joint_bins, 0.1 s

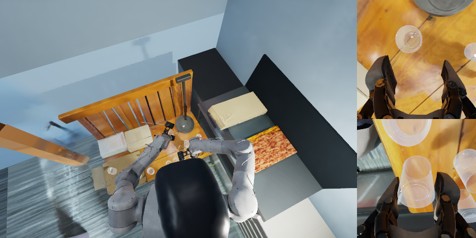R joints -18 -64 -31 -87 -36 -24 48, 340 -93 69, -2 8 -100, 97 23 0, 51. L joints 65 -76 -41 -76 59 14 -51, 492 74 117, 49 -21 -85, -41 -91 -1, 74. Camera 57 11 1359, 42 -1 -91, -4 -100 -1

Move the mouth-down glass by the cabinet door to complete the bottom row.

127 127 128 129 128 129 128 21 127 125 127 134 128 129 132 153
